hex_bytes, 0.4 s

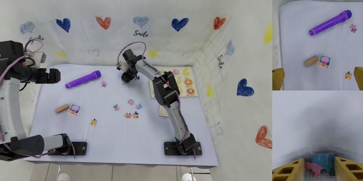R -49 887 562, -32 94 16, 55 4 83, 38. L -399 599 381, 0 89 47, 100 -1 1, 94. Camera 907, 1 89 46, 100 -1 0

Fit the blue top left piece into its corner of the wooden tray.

59477C69E86287F71AA55800800800800800800000
